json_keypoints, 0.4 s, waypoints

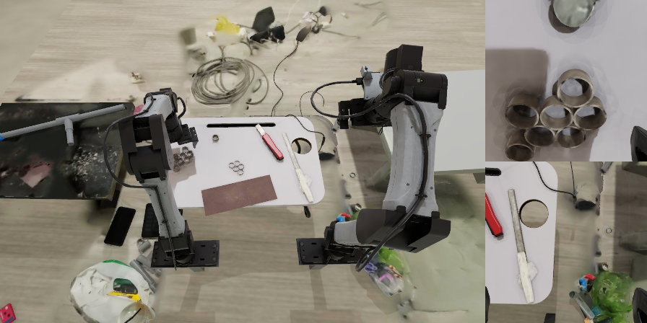R 278 -270 311, 47 0 -88, 2 -100 1, 98. L 372 276 48, -4 -1 -100, 30 -95 0, 98. Camera -158 33 848, 50 1 -86, -2 -100 -2
{"right": {"points": [221.5, -270.2, 416.7, 276.3, -211.2, 309.8, 278.9, -329.4, 311.4]}, "left": {"points": [377.5, 276.9, 167.9, 390.1, 219.6, 47.8, 354.9, 331.9, 48.2]}}

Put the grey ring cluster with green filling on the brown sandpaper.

{"right": {"points": [221.4, -270.2, 416.7, 276.2, -211.2, 309.9, 278.9, -329.4, 311.4]}, "left": {"points": [441.9, 284.7, 187.0, 458.8, 234.8, 67.2, 422.9, 332.8, 66.8]}}
